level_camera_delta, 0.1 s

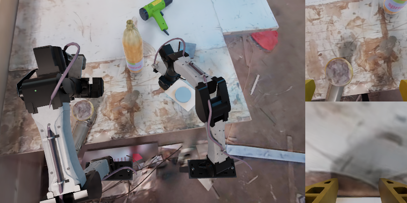R 91 856 432, -7 100 7, 69 0 73, 44. L -230 567 273, -2 88 47, 100 1 1, 94. Camera 868, 1 93 36, 100 -1 0

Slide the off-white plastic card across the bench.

R518494478500494499499
